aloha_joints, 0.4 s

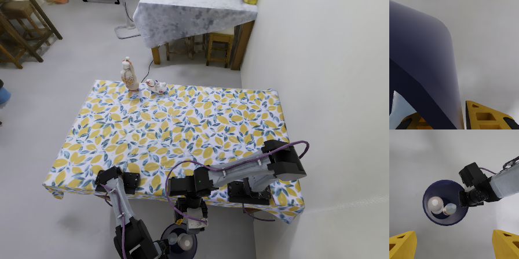R joints 101 86 50 -38 -38 -86, -155 -42 93, -64 10 -76, -14 96 25, 64. L joints -142 168 81 -4 1 26, -271 99 -305, 1 2 -100, -21 98 2, 11. Camera -191 -48 842, 51 2 -86, 7 -100 2
[-2.474, 2.929, 1.406, -0.070, 0.010, 0.459, 0.12, 1.767, 1.497, 0.876, -0.661, -0.656, -1.509, 0.68]

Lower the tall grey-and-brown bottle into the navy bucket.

[-2.455, 3.202, 1.644, 0.056, -0.053, 0.575, 0.00, 1.753, 1.455, 0.872, -0.723, -0.634, -1.522, 0.69]
